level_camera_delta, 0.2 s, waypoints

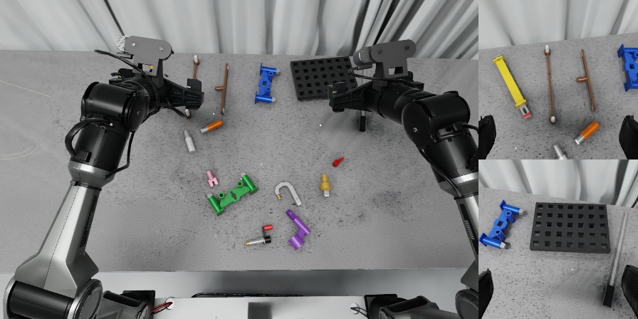R 239 523 368, -14 67 73, 98 0 19, 100. L -138 518 372, 13 67 74, 99 0 -17, 100. Camera 740, 0 93 37, 100 0 0

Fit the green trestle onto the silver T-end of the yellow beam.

R478510496496497501500 L493515523497493499493
